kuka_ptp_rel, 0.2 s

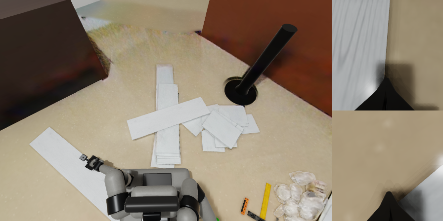R joints 50 53 -72 -59 -44 -4 18, -456 -117 17, -41 51 -76, 91 26 -32, 0. L joints 1 -6 69 -76 -11 27 -10, 285 576 16, 36 58 -73, 85 -52 1, 0. Camera 34 -36 1331, 49 -3 -87, -2 -100 2

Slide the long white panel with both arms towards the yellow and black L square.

R: PTP_REL {A1 1.19, A2 2.14, A3 3.11, A4 -0.90, A5 0.97, A6 -3.33, A7 1.03}
L: PTP_REL {A1 0.23, A2 0.45, A3 1.11, A4 0.30, A5 0.71, A6 -0.28, A7 0.19}
